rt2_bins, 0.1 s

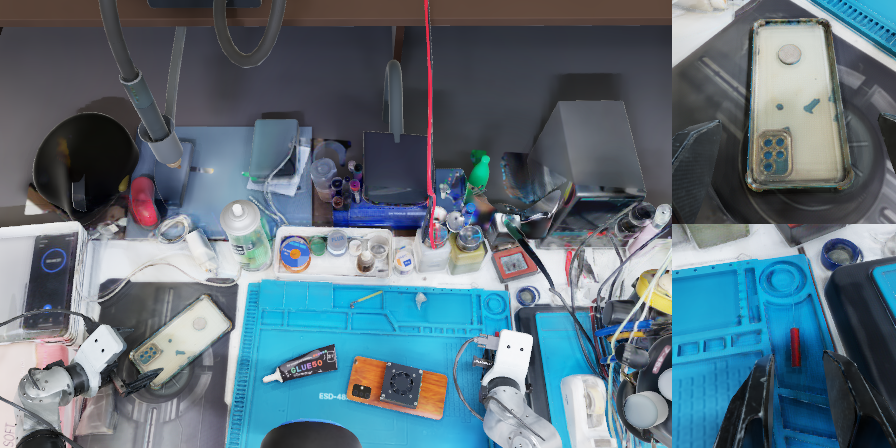R 265 -283 41, 77 -16 -61, -21 -98 -1, 26. L 244 309 70, 53 -59 -61, -75 -66 0, 82. Camera -8 -34 1043, 45 3 -89, 2 -100 -2

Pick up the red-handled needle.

0 128 128 128 128 128 128 180 128 128 128 128 128 128 0
